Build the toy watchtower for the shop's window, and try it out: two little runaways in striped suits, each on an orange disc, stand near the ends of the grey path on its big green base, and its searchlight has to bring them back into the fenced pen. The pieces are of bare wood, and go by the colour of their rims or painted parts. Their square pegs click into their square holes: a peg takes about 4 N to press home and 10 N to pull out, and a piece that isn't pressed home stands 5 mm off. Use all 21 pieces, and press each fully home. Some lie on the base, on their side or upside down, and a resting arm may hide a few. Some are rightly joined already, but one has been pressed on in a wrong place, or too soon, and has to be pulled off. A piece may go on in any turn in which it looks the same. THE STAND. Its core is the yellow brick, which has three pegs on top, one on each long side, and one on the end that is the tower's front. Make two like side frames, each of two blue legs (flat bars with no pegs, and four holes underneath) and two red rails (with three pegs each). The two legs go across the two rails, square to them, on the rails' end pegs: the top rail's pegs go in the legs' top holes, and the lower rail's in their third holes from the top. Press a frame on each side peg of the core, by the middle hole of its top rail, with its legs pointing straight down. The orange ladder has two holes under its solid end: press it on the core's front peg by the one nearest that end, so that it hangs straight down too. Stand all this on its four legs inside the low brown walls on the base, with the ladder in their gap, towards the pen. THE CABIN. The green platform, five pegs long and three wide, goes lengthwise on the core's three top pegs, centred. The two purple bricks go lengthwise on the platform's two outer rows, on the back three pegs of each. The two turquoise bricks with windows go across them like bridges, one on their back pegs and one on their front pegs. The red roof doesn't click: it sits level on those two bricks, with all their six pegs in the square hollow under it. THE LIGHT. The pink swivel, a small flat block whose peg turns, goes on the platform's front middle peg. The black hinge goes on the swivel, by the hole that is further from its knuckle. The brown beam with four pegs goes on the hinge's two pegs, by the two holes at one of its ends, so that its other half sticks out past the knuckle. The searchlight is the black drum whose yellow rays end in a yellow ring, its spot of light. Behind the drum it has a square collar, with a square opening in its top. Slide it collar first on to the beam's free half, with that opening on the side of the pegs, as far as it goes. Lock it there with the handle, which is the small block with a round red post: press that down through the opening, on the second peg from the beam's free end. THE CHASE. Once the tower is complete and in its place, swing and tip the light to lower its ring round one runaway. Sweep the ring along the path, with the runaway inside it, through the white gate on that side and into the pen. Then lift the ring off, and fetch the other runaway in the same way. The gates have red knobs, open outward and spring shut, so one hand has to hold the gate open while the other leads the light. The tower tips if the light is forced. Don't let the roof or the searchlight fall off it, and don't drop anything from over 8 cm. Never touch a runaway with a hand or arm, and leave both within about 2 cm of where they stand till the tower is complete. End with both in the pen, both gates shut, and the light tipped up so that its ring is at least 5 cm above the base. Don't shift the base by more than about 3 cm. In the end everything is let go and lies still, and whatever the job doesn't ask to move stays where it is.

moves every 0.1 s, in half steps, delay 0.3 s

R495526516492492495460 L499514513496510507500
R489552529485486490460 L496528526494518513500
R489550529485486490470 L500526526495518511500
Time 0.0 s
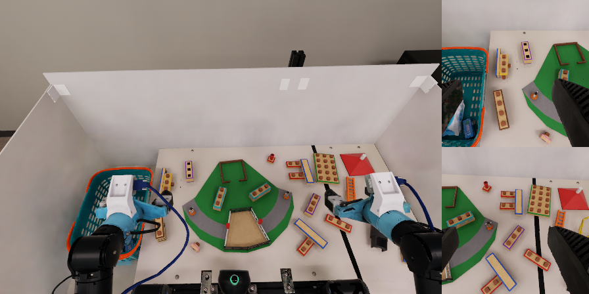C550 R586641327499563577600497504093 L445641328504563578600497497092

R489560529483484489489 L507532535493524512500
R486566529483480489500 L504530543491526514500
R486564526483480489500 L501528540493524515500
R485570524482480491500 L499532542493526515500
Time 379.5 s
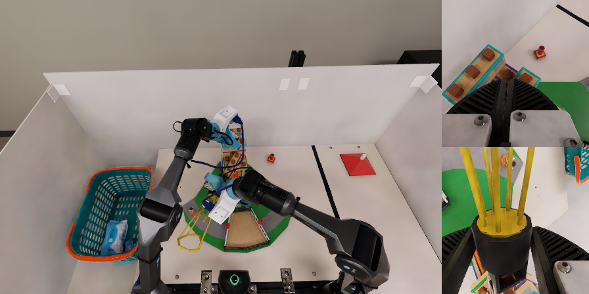C550 R493673345465585539421451536054 L512663399552571547566500425000

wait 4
L501510498
L504516498
L502518497
L502516497
L501514498498502499500
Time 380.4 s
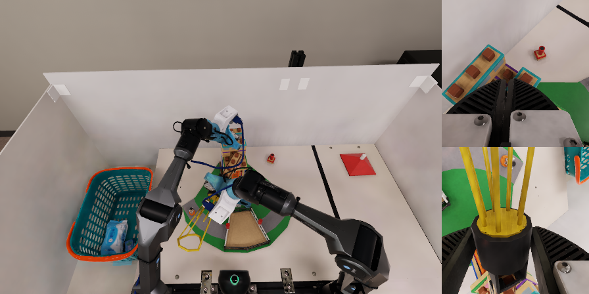C550 R493673345465585539421451536054 L512664399552571547567500426000

L501522498496502502500
R502500504 L500520496494502501500
R505500508 L499520497
R507500511 L499520497
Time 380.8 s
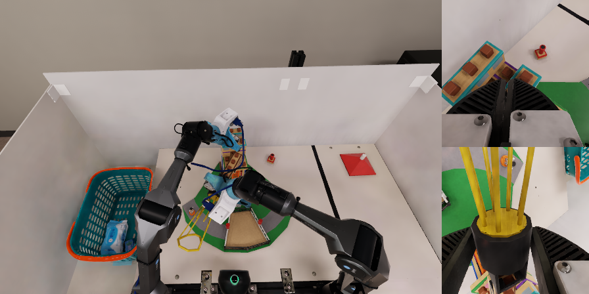C550 R493673345465585539421451536054 L512665399552571548567500426000

R508500514 L500520496
R508500514500498500490 L499520497
R510500514502496501490 L499520497494502501500
R507500516499502502490 L499518497
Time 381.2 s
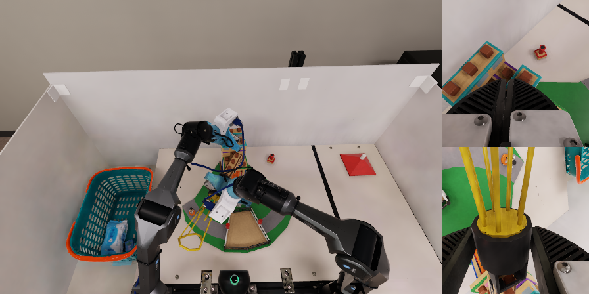C550 R494673345465585539421451536054 L512665399552571548567500426000

R503500518499510502490 L499516497
R500500514499510502490 L499516497
R504500512498502503490 L499516497
R510498511499492502490 L499514497
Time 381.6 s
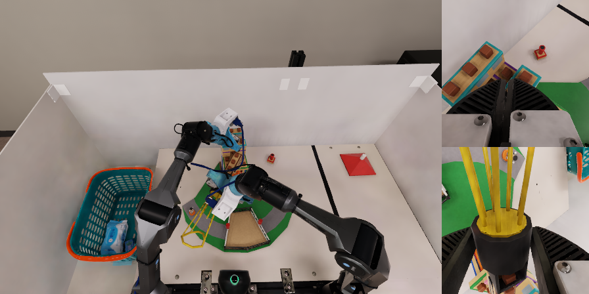C550 R495673347465585539420451536054 L512665399552571548567500426000

R509500515497496501490 L499514497
R507500516496500502490 L499512497
R503498511498504503490 L499512497
R502500508 L499512497
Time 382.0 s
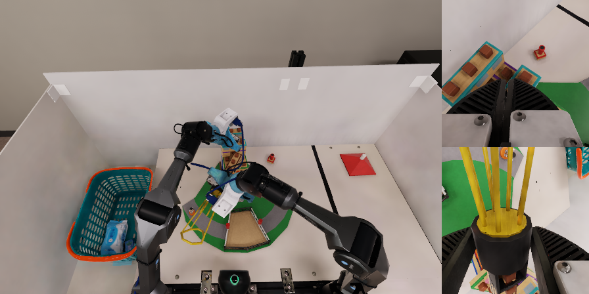C550 R496672349464586537421451536054 L512665399553570547567500426000

R502502508 L499510497
R502502508 L499510497
R502502508 L499510497
R502502508 L500508500
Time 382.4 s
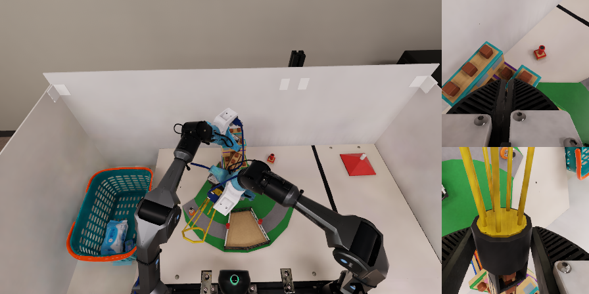C550 R496672350463586536421451537054 L512665399553570547567500426000

R502502508 L500508500
R501502506 L500506500
R501500506 L500506500
R501502506 L500506500
R502502504 L500506500
R502502504 L500506500
R502502504 L500504500
R502502504 L500504500
R502502504 L500504500
R502502504 L500504500
L500504500
L500504500
L500504500
R506502506498498499490 L500504500
R509500508498494499490 L500504500
R508500514498500499490 L500504500
R507500519501508498490 L501504498
R512500519501504498490 L501504498
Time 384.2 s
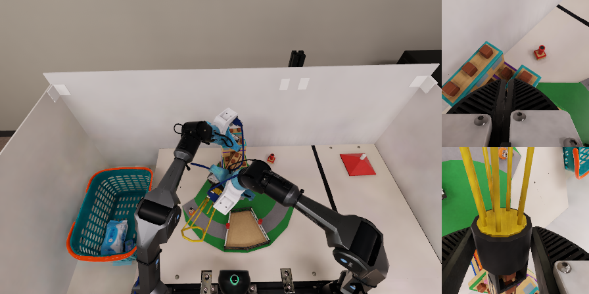C550 R496672350462585536422450538054 L512665399553570548567500426000

R516500520502496497490 L501504498
R513498517501498498490 L501504498
R504498512498504499490 L501504498
R506498513498502499490 L501504498
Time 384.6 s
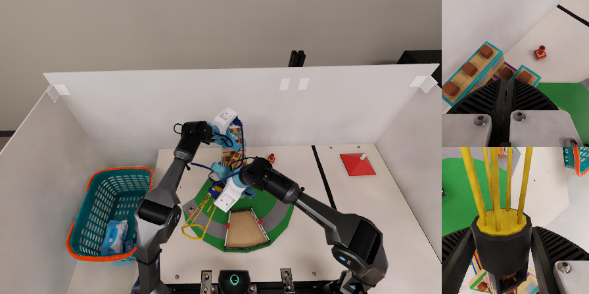C550 R497672352462585536423450539054 L512665399553570548567500426000

R510498514499496497490 L501504498
R511498516499498497490 L501504498
R509498515499502497490 L501504498
R509498515501500498490 L501504498
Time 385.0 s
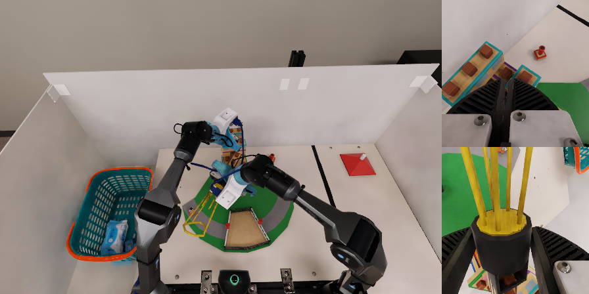C550 R498672354462585535423449540054 L512665399553570548567500426000

R509498513501496498490 L500504500
R510498514501498498490 L500504500
R507496511
R504496509 L501504498
